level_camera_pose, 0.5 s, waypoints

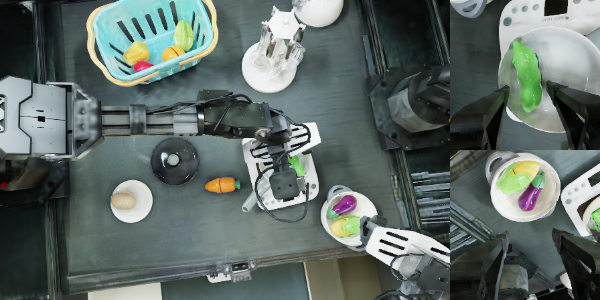R 291 559 -68, -4 97 24, -93 -12 34, 50. L 153 647 81, 42 89 -17, -90 38 -22, 42. Camera 712, 0 99 14, 100 0 0
R573640233496597524407488534050 L538662270542589483410538478042

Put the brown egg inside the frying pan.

L528645267538591484412531463042
